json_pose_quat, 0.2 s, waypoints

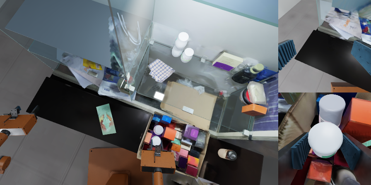R 344 -267 173, 71 -7 -70, -9 -100 1, 44. L 530 386 276, 74 1 -67, 1 -100 0, 88. Base. Camera 386 -175 1069, 26 -1 -97, -3 -100 0
{"right": {"position": [0.344, -0.267, 0.173], "rotation": [0.023, 0.922, -0.040, 0.385], "gripper": 0.044}, "left": {"position": [0.530, 0.386, 0.276], "rotation": [0.002, -0.915, -0.004, -0.403], "gripper": 0.088}, "base": [0.000, 0.000, 0.000]}

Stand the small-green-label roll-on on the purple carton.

{"right": {"position": [0.345, -0.268, 0.172], "rotation": [0.020, 0.921, -0.043, 0.386], "gripper": 0.058}, "left": {"rotation": [0.002, -0.915, -0.004, -0.402]}, "base": [0.000, 0.000, 0.001]}
